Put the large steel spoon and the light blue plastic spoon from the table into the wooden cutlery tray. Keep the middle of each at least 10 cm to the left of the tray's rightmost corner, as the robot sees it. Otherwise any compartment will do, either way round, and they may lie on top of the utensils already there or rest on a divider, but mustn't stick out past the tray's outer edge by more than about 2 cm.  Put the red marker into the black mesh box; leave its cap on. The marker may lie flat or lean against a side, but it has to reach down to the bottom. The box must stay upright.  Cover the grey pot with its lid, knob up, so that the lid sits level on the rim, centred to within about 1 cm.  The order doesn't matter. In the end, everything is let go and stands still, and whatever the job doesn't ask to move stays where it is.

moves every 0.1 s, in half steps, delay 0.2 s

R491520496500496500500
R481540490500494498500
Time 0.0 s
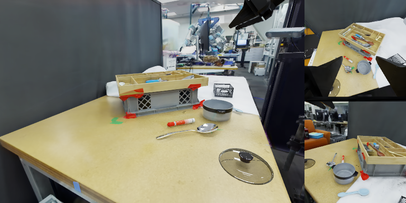C520 R567492383439560551563499578087

R465572483501480494488
R457590481502470489488
R452608478503460487490
R447612475503456487493
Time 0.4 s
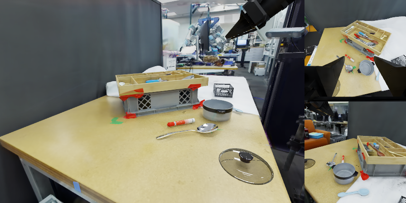C520 R563502380436562545555497583074

R447616475503454487489
R449614475503454487493
R449614475503456487489
R449614475503456487494
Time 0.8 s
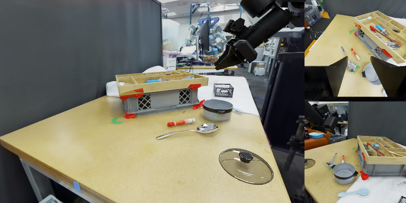C520 R552524376431568525527492596056

R450616476504458489488
R452614478504460489494
R457604481504466491500
R460594484503472493500
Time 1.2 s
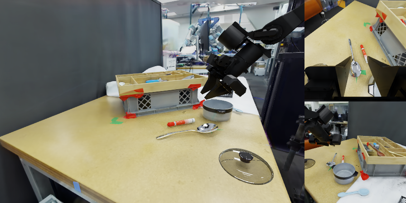C520 R542548371432573506497489599038

R469570491503482497500
R478554495502490498500
R485524499
R496508501
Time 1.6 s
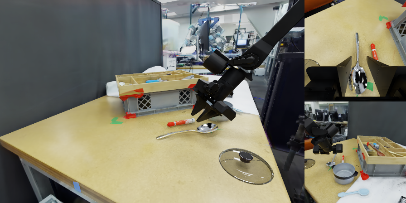C520 R535565368435576496479488597038

hold
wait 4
R492520502500502500500
R485538505500504500500
R483542506
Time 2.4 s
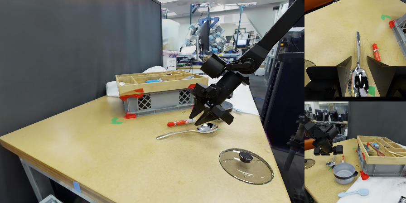C520 R533568368435576495478488597038

R484536504500504500500
R486528503
R490526500
R494514501500502500462
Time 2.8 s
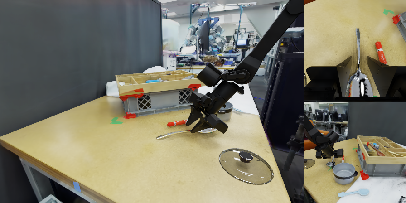C520 R531576369436576496480488597038

R498504502500502500463
R500500502500500500478
hold
hold
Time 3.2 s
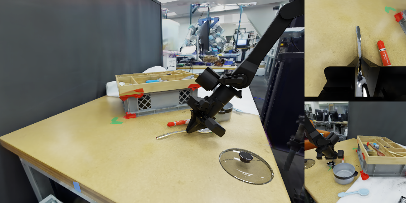C520 R530578369436576497481488597005

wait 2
R497478505
R497458507500502500496
R489424531502506502496
R480402548502510502496
R473390572503514503496
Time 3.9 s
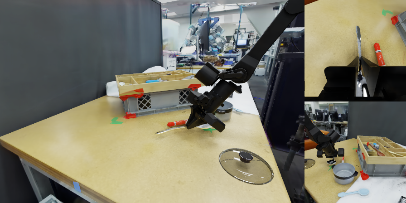C520 R529572370436576497481488597005

R471394582503516503496
R470398593506518507496
R467404598506518509496
R468416605507518511496
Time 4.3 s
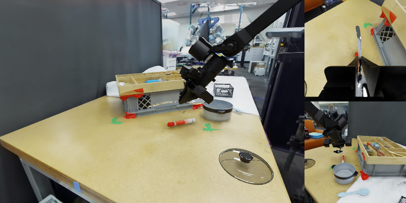C520 R524552385434575505491485598005

R466420612507518513496
R464436621507518515496
R464450623508518517496
R464476621510514518496
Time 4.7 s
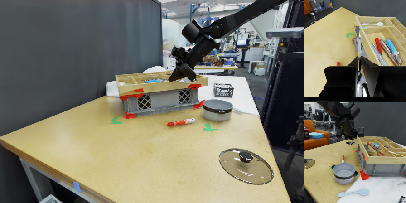C520 R517535407430569517505480598005

R465494617511512520496
R473518588507508515496
R479530562505506511496
R485532534503502505496
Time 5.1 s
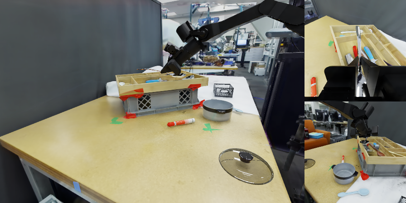C520 R510532430424559529517475595005

R488528521
R495522513
R496518509
R497512503500500502524
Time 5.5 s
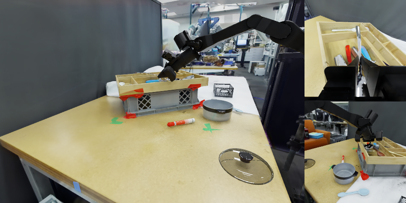C520 R508539437423555531520475595005

R498508500500500502524
R500504500500500500520
hold
hold
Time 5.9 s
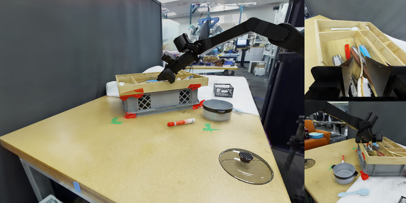C520 R507541437422555531520474595030

hold
hold
hold
hold
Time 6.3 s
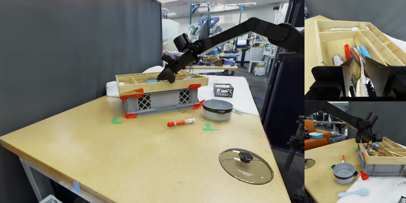C520 R507540437422555531520474595028

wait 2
R511484485498500498500
R522470472497498495500
R539464438494494483500
R549462407492492473500
R554492385489486459505
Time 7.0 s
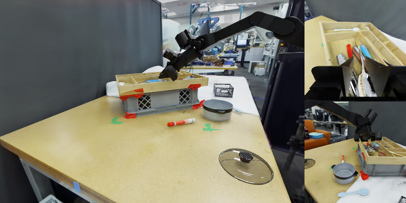C520 R510537434424558529518476595028

R555516381487484452505
R550554386486480446507
R545576391483478442500
R537596410485478442507
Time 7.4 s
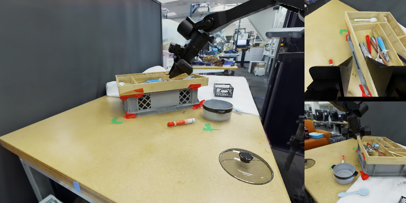C520 R520535411441579517502480598034

R531608421487476441505
R523608437488478447500
R516602451488480456500
R508580470492488473500
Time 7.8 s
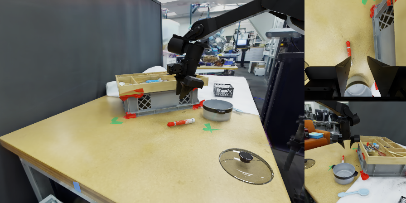C520 R527555393475597501481494598041

R505562485497494486500
R503532495
R500510500
hold
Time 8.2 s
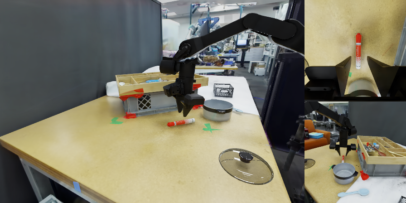C520 R528570388492600495473503596041

hold
hold
hold
R502518500
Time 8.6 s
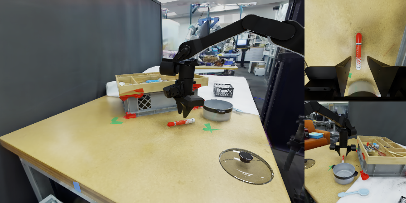C520 R528570388493600495473503596041

R500532500
R502538498
R500532500500502500500
R500526500
R502524500
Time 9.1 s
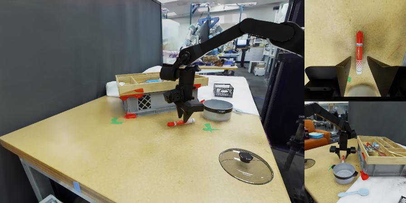C520 R528576388492600495473503596041

R500514500500502500460
R500506500500502500460
R500502500500500500476
R500502500500500500488
